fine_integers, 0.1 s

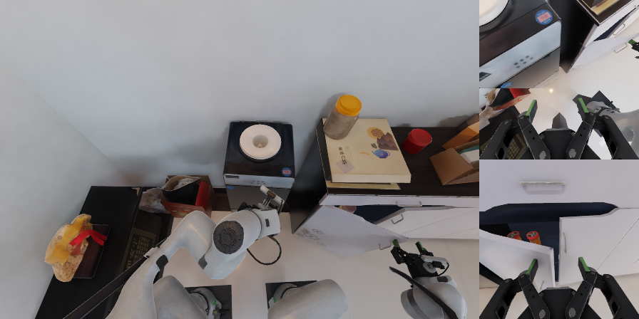R 213 -742 266, 93 -17 -32, -16 -99 4, 86. L 290 -88 528, 37 -31 -88, -65 -76 0, 86. Camera 75 -20 1305, 51 1 -86, -4 -100 -4
21333,-74194,26586,24472,-1635,17508,8560,28955,-8807,52805,27126,-9948,6961,8560

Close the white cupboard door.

27516,-76469,26835,23534,-3212,18055,8560,28970,-8819,52811,27132,-9924,6962,8558
